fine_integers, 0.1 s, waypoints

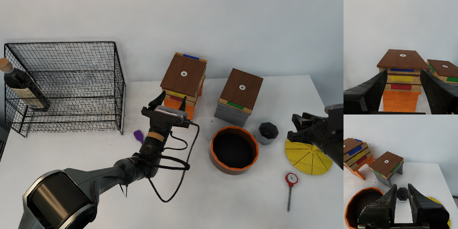R 312 -340 247, 84 8 -53, 10 -100 1, 21. L 427 -12 194, 92 -40 -1, -40 -92 5, 60. Camera 25 15 792, 50 -3 -87, -5 -100 0
31175,-33951,24669,-27084,-1390,-14992,2121,42734,-1226,19447,19960,-3603,19591,5962

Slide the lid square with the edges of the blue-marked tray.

31189,-33929,24687,-27031,-1452,-14974,2116,43599,-1550,19540,20133,-4022,20136,6009
